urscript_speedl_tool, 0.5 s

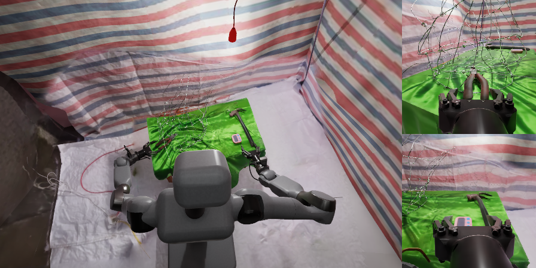R 283 1353 623, -27 36 89, 96 0 29, 77. L -331 1459 672, 76 28 59, 61 1 -79, 73. Camera 1480, -2 89 46, 100 2 0

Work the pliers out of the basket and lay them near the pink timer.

speedl(in_tool([0.000, 0.000, 0.000, 0.00, 0.00, 0.00]), a=5) # right
rq_move(32) # right
speedl(in_tool([-0.001, -0.011, 0.000, -0.02, 0.00, 0.01]), a=5) # left
rq_move(46) # left
